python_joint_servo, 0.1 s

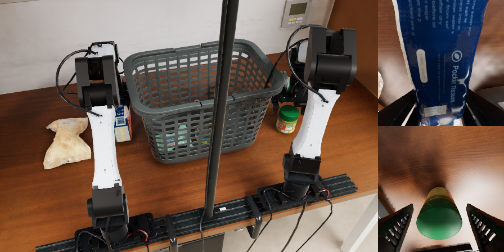R joints -24 98 61 -47 -1 -11, 289 -376 70, 11 -3 -99, -23 -97 0, 96. L joints -7 142 124 -71 4 -4, 483 187 50, 2 -8 -100, -4 -100 8, 49. Camera -440 169 791, 71 -18 -68, -25 -97 0
right.servo_j([-0.422, 1.712, 1.066, -0.823, -0.016, -0.195])
right.gripper.move(0.096)
left.servo_j([-0.126, 2.477, 2.166, -1.231, 0.073, -0.069])
left.gripper.move(0.049)

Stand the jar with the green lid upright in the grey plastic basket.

right.servo_j([-0.420, 1.754, 1.042, -0.811, -0.015, -0.194])
left.servo_j([-0.112, 2.461, 2.369, -1.399, 0.068, -0.008])
left.gripper.move(0.006)
